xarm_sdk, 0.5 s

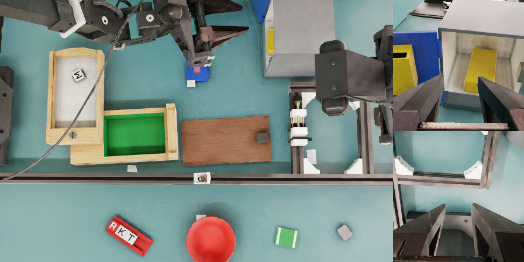R -2 -241 193, 1 0 -100, 100 0 1, 24. L 160 -45 120, 18 -97 -15, -98 -19 -1, 32. Camera -162 14 804, 18 1 -98, 1 -100 -1
right.set_servo_cartesian([-1.9, -241.2, 192.8, 179.6, 0.1, 89.8])
right.set_gripper_position(306)
left.set_servo_cartesian([160.3, -45.5, 119.7, -177.3, -81.1, -82.0])
left.set_gripper_position(400)

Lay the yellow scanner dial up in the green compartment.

right.set_servo_cartesian([-2.0, -241.2, 193.1, 179.5, 0.1, 89.8])
right.set_gripper_position(311)
left.set_servo_cartesian([142.2, -55.4, 88.1, -177.8, -79.0, -85.2])
left.set_gripper_position(677)
